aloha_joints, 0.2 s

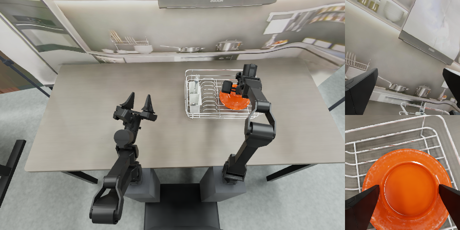R joints -12 101 69 -26 0 3, 428 -312 92, 53 -11 -84, -25 -97 -3, 73. L joints -3 49 4 69 13 -30, 277 170 277, 88 -26 40, -42 -83 37, 85. Camera -163 26 909, 48 2 -88, -1 -100 -2
[-0.048, 0.858, 0.073, 1.205, 0.221, -0.516, 0.99, -0.210, 1.756, 1.202, -0.449, 0.000, 0.051, 0.84]

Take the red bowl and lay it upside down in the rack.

[-0.048, 0.858, 0.073, 1.205, 0.221, -0.516, 0.99, -0.211, 1.756, 1.201, -0.448, 0.000, 0.051, 1.00]
